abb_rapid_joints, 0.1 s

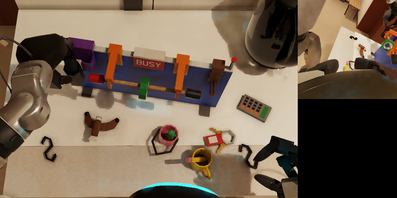R joints 5 -96 49 -6 31 -54 -29, 198 -171 188, -6 95 -32, 88 20 44, 25, tips -30 67 126, -27 99 122, -56 44 54. L joints -51 71 -46 -10 -5 47 -19, 350 208 191, 0 -26 -97, 100 -1 0, 10, tips 6 78 128, 1 92 131, 43 41 59. Camera 16 30 871, 40 2 -92, 10 -100 2
T_ROB_R: MoveAbsJ [4.6,-96.0,48.8,-6.3,30.6,-53.9,-28.9], vmax, fine, tool0;
T_ROB_R: g_MoveTo 24.8;
T_ROB_R: Set_thumb [-29.9,67.1,126.3];
T_ROB_R: Set_index [-26.6,99.5,121.8];
T_ROB_R: Set_middle [-56.1,44.3,53.9];
T_ROB_L: MoveAbsJ [-50.9,71.5,-45.8,-10.2,-4.7,47.1,-18.7], vmax, fine, tool0;
T_ROB_L: g_MoveTo 9.6;
T_ROB_L: Set_thumb [5.8,77.9,128.1];
T_ROB_L: Set_index [1.1,92.2,130.5];
T_ROB_L: Set_middle [43.0,40.9,58.7];

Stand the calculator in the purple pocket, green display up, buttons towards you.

T_ROB_R: MoveAbsJ [2.9,-95.3,48.9,-7.4,32.0,-46.3,-28.6], vmax, fine, tool0;
T_ROB_R: g_MoveTo 39.8;
T_ROB_R: Set_thumb [-30.0,66.2,126.4];
T_ROB_R: Set_index [-26.5,99.3,121.8];
T_ROB_L: MoveAbsJ [-52.4,72.4,-45.5,-10.3,-4.9,47.2,-20.5], vmax, fine, tool0;
T_ROB_L: g_MoveTo 18.0;
T_ROB_L: Set_middle [43.0,41.0,58.7];
